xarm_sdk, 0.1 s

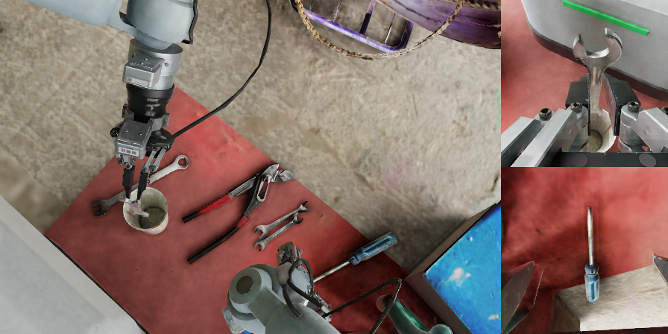R 306 -233 83, 35 -14 -93, 35 94 -1, 101. L 193 60 277, -71 -38 -59, -48 88 3, 13. Camera 162 -209 1362, 17 15 -97, 66 -75 0
right.set_servo_cartesian([306.3, -232.8, 83.1, -179.7, 22.1, 159.4])
right.set_gripper_position(844)
left.set_servo_cartesian([192.8, 60.0, 276.7, 177.5, -53.8, -149.1])
left.set_gripper_position(106)

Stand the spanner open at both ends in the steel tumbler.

right.set_servo_cartesian([306.3, -232.7, 83.1, -179.7, 22.0, 159.3])
right.set_gripper_position(849)
left.set_servo_cartesian([189.5, 60.3, 245.8, 177.4, -54.1, -149.2])
left.set_gripper_position(68)
